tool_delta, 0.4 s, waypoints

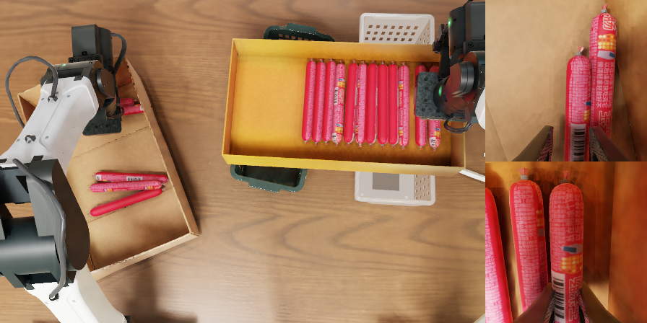R 249 763 260, 2 98 21, 100 0 -9, 16. L -346 837 284, -34 93 12, -12 -17 98, 25. Camera 875, -9 97 22, 100 9 0

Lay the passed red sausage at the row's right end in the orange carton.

R502500499501501500512 L500500501500500500499
